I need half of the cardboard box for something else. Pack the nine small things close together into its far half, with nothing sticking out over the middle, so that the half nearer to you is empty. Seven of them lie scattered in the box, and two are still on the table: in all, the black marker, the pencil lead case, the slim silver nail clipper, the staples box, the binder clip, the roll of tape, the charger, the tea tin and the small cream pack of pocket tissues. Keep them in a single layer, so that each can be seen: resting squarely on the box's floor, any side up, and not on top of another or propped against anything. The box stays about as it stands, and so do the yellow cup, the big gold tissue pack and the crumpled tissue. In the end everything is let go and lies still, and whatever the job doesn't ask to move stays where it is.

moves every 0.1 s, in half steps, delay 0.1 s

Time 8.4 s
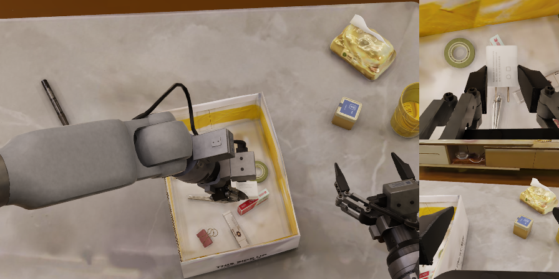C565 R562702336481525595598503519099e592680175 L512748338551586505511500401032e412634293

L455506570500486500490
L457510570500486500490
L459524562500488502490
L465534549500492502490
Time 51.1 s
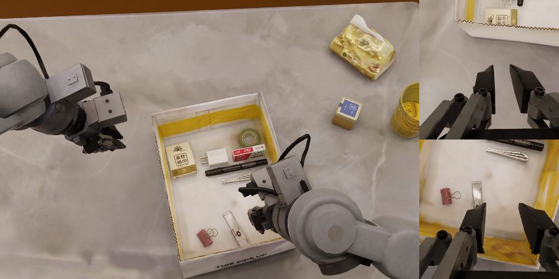C565 R520734321484593532591501542036e617673273 L453724349538591515535500406020e391602271

R471534489481494490500e457484562 L449478491500498498500
R461538492479494490500e448478575 L430474493
R481524504489498491500 L456484497
R488528501493498493500 L456484497500496500500e481506468
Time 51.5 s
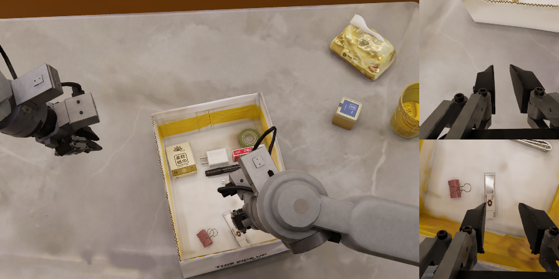C565 R514740319489597521589501545036e611670283 L443720346539591515536500407020e387602264

R490534497492498495500e482478534 L448482493e476508459
R486534495492498495500e482470542 L444480498502494498500
R494524503495498493500 L458480502
R494516499 L474486501
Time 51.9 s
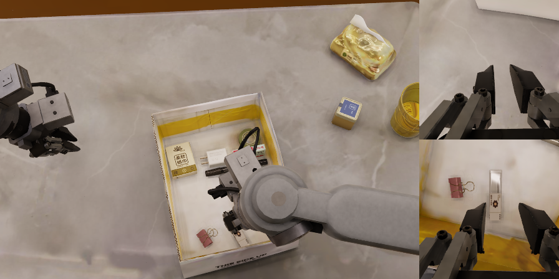C565 R512745318491598516589500546036e607667288 L435717345539591516538500407020e384603259

R500508502e499470526 L476492500
Re503458532 L478492498
R505498507 L476492500502496500500
L480492500
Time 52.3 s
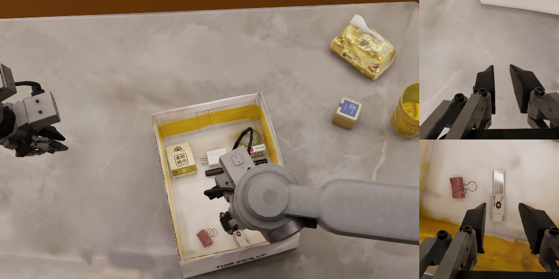C565 R511746318492598516589500546036e606662293 L430716345539590517539500408020e383603256

Re502464524 L484494500
Re499454532 L486494501
R505500507 L484492500
L482494500
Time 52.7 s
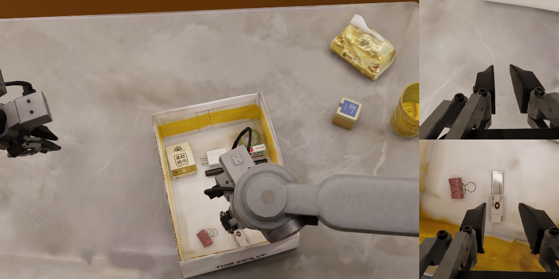C565 R511746319492598516589500546036e606658296 L428715344539590517539500408020e382603254

Re498468520 L490496501
Re498466522 L494498501
R502498504
hold
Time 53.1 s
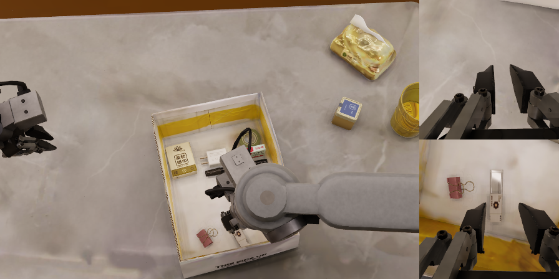C565 R512746319492598516589500546036e606655297 L427715344539590517539500408020e382603254

hold
hold
hold
hold
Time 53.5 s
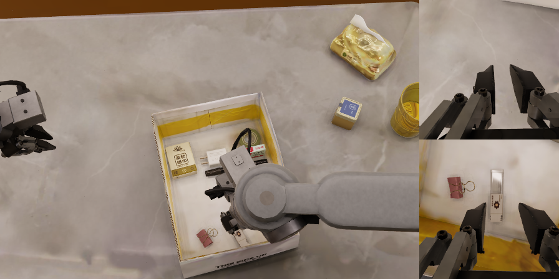C565 R512746318492598516589500546036e606655298 L427714344539590517539501408020e382603254

hold
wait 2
R498528498
R495558493
R501576490
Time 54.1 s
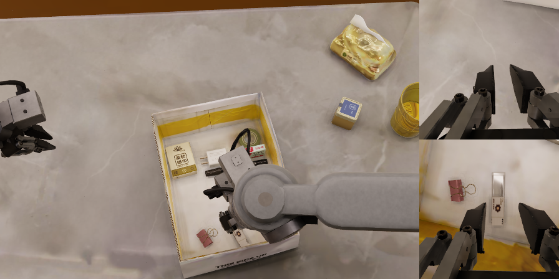C565 R510753318491598516589500547036e604655298 L426714344539590517539501408020e382603254

R503572490e483504506
R504548496e486488515
R506530505
R503524506
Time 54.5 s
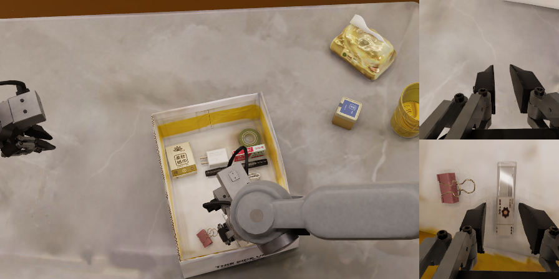C565 R510761317492598515589500546036e602657299 L426714344539590517539501408020e382603254

R504518502500500500472
R502510496500500500472e498496504
R502502498500500500480e497494506
R502500498500500500490
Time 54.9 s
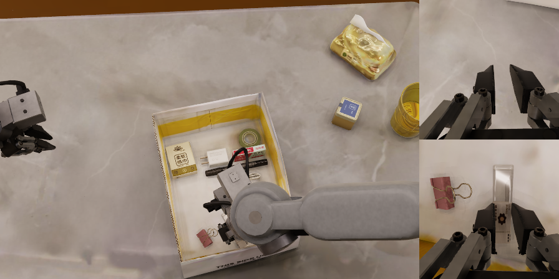C565 R510763318491598516589500546019e601657299 L426714344539590517539501408020e382603254

R502502498500500500490
R502502500500500500490
R502488500
R502476498
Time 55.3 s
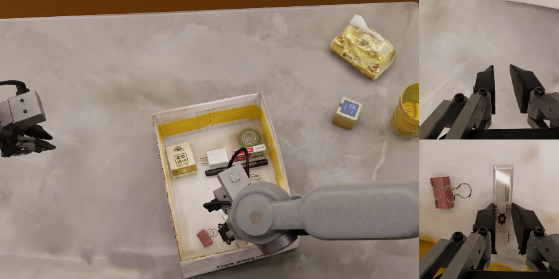C565 R511762317492598515589500546019e602655300 L426714344539590517539501408020e382603254

R500462502
R498454504e502466518
R498470504e498472516
R500488504
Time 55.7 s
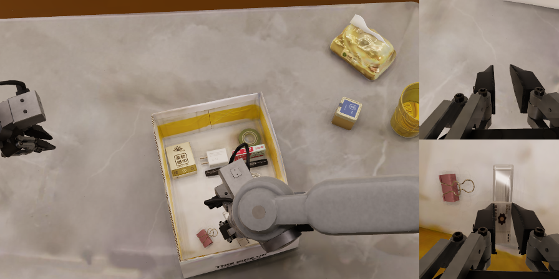C565 R511756318491598516589501546019e603652301 L426714344539590517539501408020e382603254

hold
hold
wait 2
R493498505500490500490
R489496513500480500490
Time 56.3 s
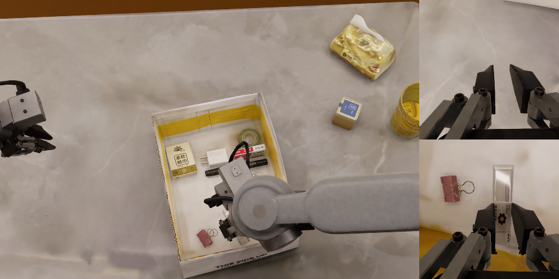C565 R510756317491598515587501548019e602650302 L426714344539590517539501408020e382603254

R485494525502470498490
R483496528502466498490e472448533
R481498530500464500490e468438537
R488498535502462498490
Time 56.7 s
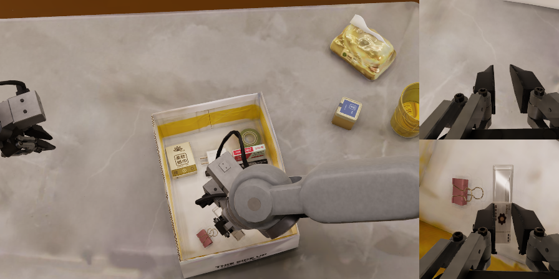C565 R505755322486598512571502570019e597642307 L426714344539590517539501408020e382603254

R490500535502464498490
R485500529502466498490e457440530
R485500531502466498490e444422534
R488500537502462496490
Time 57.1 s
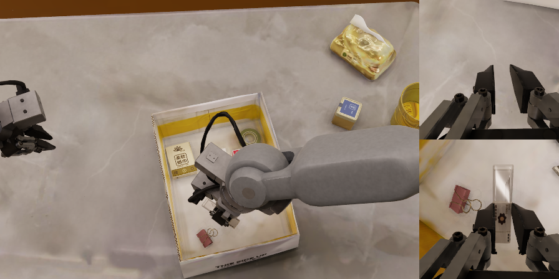C565 R501755326483598508550502587019e590632312 L426714344539590517539501408020e382603254

R492502537502464496490
R489500533502464498490
R487500531502464498490e442446514
R487500533502466498490e434444513
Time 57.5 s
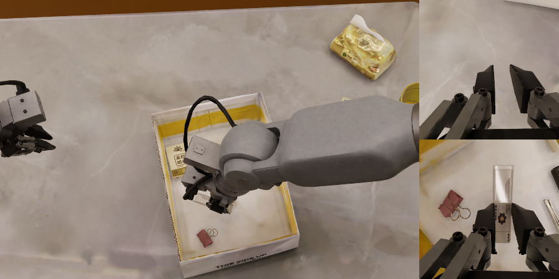C565 R497755330482598503529502596019e581624315 L426714344539590517539501408020e382603254

R488500539504464498490
R490502537502464498490
R486504535502464498490
R484502537502464498490
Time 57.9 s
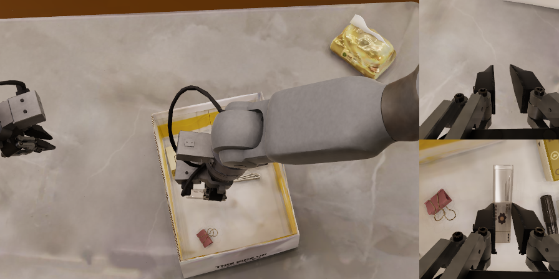C565 R494755335482598499502501600019e570617316 L426714344539590517539501408020e382603254

R484506535502466498490
R486508537502466500490
R491506525502480500490e496522500
R501514514e514534499
